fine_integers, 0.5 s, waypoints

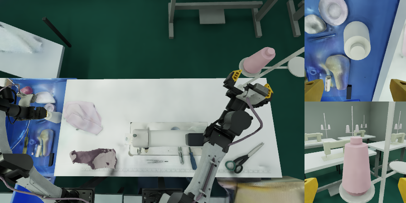R 495 -539 379, 84 -53 12, -54 -84 0, 93. L 415 428 93, 0 -2 -100, 8 -100 2, 73. Camera 296 -202 928, 22 3 -98, 0 -100 -3
49497,-53897,37907,17683,-5115,20021,9286,41483,42782,9324,31193,1320,-81,7306

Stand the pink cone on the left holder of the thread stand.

done
